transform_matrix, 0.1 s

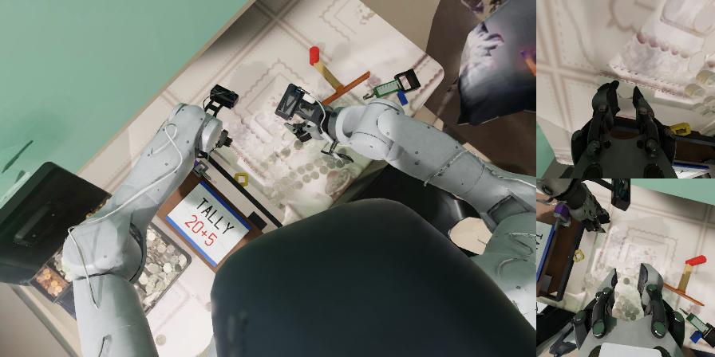R 440 -124 191, 50 50 -71, 71 -71 0, 36. L 495 57 44, 14 -15 -98, -71 -70 0, 22. Camera 190 20 1054, 15 -5 -99, -32 -95 0
right matrix: 0.501 0.705 0.501 0.440 0.500 -0.709 0.497 -0.124 0.706 0.002 -0.708 0.191; gripper: 0.036
left matrix: 0.690 -0.709 0.144 0.495 -0.694 -0.705 -0.147 0.057 0.205 0.002 -0.979 0.044; gripper: 0.022

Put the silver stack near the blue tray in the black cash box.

right matrix: 0.502 0.705 0.501 0.440 0.499 -0.709 0.498 -0.124 0.706 0.000 -0.708 0.191
left matrix: 0.691 -0.707 0.147 0.497 -0.692 -0.707 -0.147 0.058 0.208 0.000 -0.978 0.059; gripper: 0.000
